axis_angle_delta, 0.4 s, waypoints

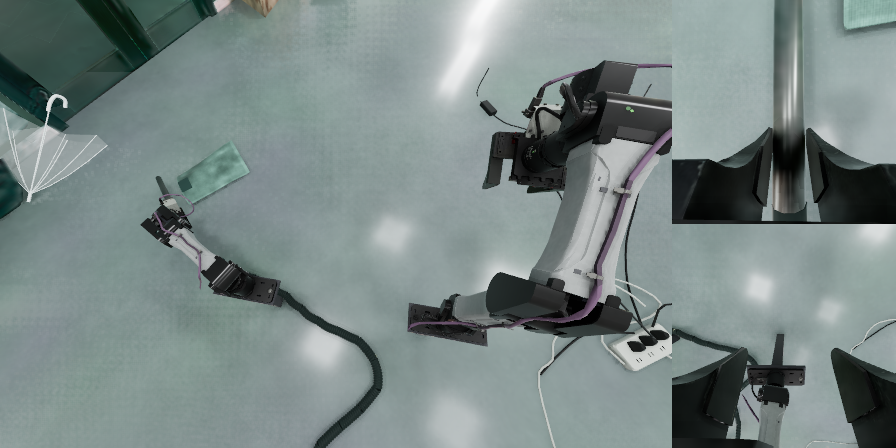R 276 -353 630, 44 2 -90, 0 -100 -2, 87. L 273 892 90, 44 71 -55, 70 -65 -30, 34. Camera -91 -81 1105, 42 17 -89, 18 -98 -10

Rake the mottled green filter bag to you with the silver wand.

right position: 0.0 0.0 0.0
left position: -1.4 -1.2 -4.5; rotation: -0.72 0.68 0.10 4.9; gripper: 0.0
